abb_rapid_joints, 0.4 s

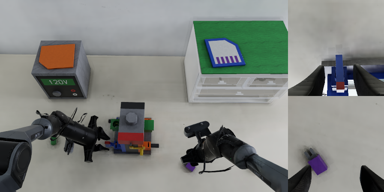R joints 25 89 -40 -1 39 7, 233 -190 66, 10 3 -99, 31 -95 1, 60. L joints -6 109 -47 -54 45 -51, 282 149 39, 0 -56 -83, 100 0 0, 36. Camera 4 4 865, 51 0 -86, 1 -100 0
T_ROB_R: MoveAbsJ [25.4,89.1,-40.3,-1.3,39.2,7.2], vmax, fine, tool0;
T_ROB_R: g_MoveTo 60.2;
T_ROB_L: MoveAbsJ [-6.1,108.6,-47.3,-53.5,45.3,-51.0], vmax, fine, tool0;
T_ROB_L: g_MoveTo 35.8;

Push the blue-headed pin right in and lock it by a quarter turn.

T_ROB_R: g_MoveTo 60.4;
T_ROB_L: MoveAbsJ [-5.5,104.0,-47.7,-49.4,48.8,-55.7], vmax, fine, tool0;
T_ROB_L: g_MoveTo 36.0;
